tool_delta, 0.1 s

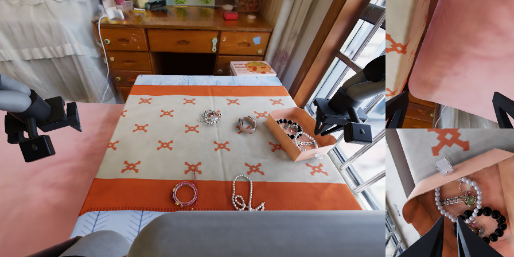R 367 365 333, -1 100 1, -99 -1 16, 14. L -340 332 295, -10 97 23, -90 1 -44, 89. Base. Camera 438, 0 73 69, 100 0 0

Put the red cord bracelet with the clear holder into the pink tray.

R511520487500500498501 L500500500500500500500 B500500500
